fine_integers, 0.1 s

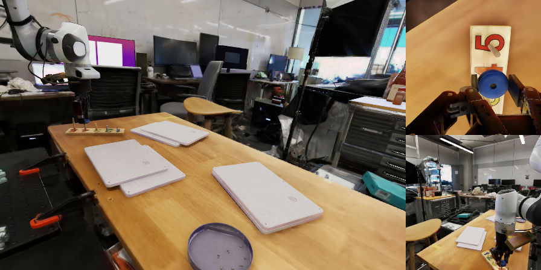R 350 375 59, -1 0 -100, 51 86 0, 38. Camera 107 -541 333, 67 66 -34, 72 -69 8
35037,37486,5927,-8339,-30197,28,3761

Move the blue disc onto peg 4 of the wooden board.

35138,37424,5578,-8315,-30218,31,2
